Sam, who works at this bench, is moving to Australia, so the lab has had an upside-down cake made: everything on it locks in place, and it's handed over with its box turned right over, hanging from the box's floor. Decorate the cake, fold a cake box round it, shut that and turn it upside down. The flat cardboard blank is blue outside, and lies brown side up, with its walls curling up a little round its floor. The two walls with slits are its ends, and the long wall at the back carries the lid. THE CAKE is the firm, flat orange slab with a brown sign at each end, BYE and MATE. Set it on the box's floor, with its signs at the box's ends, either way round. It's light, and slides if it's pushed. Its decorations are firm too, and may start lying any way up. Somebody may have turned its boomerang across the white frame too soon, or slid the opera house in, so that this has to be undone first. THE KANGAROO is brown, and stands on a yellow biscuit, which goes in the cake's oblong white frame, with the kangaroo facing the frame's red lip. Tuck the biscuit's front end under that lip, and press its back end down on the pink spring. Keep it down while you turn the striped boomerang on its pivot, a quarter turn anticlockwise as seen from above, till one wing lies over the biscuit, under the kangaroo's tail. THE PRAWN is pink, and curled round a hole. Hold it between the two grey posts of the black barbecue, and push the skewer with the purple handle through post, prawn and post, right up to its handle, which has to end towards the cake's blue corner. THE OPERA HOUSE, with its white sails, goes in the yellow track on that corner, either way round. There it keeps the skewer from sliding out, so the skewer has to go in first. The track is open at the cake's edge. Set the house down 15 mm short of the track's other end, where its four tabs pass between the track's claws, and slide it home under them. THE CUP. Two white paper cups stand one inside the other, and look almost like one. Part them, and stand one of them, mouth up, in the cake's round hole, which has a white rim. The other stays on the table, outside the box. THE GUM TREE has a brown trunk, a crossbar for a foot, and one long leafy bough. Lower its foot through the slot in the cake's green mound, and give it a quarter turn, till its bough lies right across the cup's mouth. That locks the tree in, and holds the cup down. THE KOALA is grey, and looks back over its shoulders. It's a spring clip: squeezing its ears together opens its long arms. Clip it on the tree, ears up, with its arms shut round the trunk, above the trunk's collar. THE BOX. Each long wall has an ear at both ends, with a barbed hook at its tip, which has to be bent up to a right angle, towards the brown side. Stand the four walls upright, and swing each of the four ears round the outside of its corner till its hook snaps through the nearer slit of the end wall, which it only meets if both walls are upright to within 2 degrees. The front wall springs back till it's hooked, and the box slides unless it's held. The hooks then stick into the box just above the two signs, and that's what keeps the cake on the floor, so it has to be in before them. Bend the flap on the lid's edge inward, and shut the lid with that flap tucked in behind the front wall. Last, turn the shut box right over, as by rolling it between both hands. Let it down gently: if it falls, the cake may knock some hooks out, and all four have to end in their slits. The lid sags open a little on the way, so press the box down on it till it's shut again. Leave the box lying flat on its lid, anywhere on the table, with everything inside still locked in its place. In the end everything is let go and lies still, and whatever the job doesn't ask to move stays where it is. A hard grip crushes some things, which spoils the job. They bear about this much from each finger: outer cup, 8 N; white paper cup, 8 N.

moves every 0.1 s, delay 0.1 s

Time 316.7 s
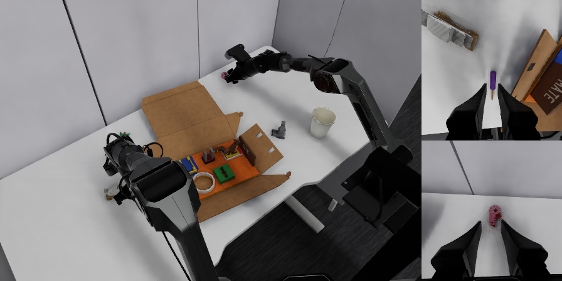C550 R519709514453569554575499566038 L455711376512599498577492563020

R499509503 L501509502
R500508503 L501508502
R500508504 L501508502
R500509505 L501509502
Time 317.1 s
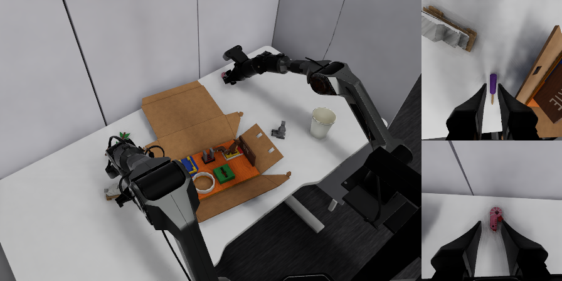C550 R517711515452569554574500567038 L456714376512599498577492563020

R500508504 L501508502
R501506503 L501506502
R503504501 L501503502
R503503500 L500501502
